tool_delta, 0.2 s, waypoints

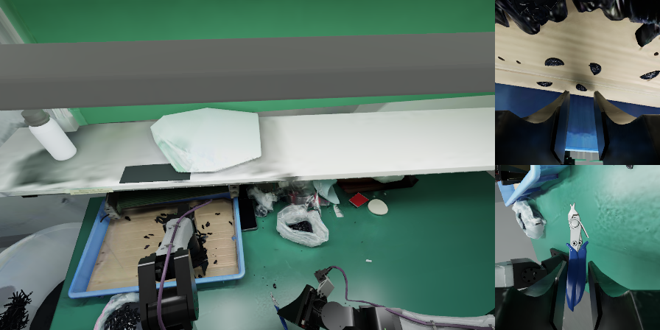R 107 769 137, -72 53 45, 55 83 -12, 23. L -167 830 264, 4 99 -11, 92 1 40, 26. Camera 866, 0 73 68, 100 0 0

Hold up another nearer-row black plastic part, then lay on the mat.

R500500500501500500477 L500500510500501500501
